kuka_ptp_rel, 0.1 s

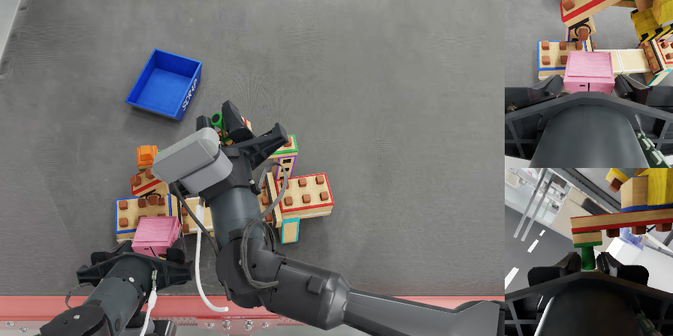R joints 65 91 -74 90 -58 -111, 343 10 312, 98 14 -15, -20 84 -51, 18. L joints -59 63 -39 48 46 90, 226 115 139, 70 -19 -69, -6 -97 22, 63. Camera -6 -4 840, 46 -5 -88, -4 -100 3

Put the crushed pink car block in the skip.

R: PTP_REL {A1 -0.31, A2 -0.26, A3 0.92, A4 -0.72, A5 0.17, A6 1.70}
R: GRIP(14.2)
L: PTP_REL {A1 1.33, A2 -1.32, A3 0.41, A4 -1.00, A5 -0.42, A6 -1.93}
L: GRIP(60.5)
